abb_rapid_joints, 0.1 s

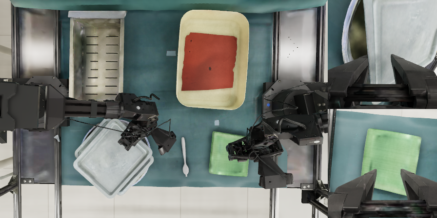R joints 14 -21 48 41 63 -101, -174 -266 157, -58 -4 -81, -10 99 3, 37. L joints -3 26 11 -33 81 51, -127 126 75, -53 40 -75, -57 49 66, 26. Camera 3 -3 859, -2 1 -100, 2 -100 -1
T_ROB_R: MoveAbsJ [14.2,-21.2,47.7,41.1,62.9,-100.7], vmax, fine, tool0;
T_ROB_R: g_MoveTo 36.8;
T_ROB_L: MoveAbsJ [-2.7,26.0,11.3,-33.5,81.2,51.0], vmax, fine, tool0;
T_ROB_L: g_MoveTo 26.5;

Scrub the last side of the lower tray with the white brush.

T_ROB_R: g_MoveTo 38.0;
T_ROB_L: MoveAbsJ [-3.0,25.3,12.2,-32.0,79.0,50.6], vmax, fine, tool0;
T_ROB_L: g_MoveTo 27.0;
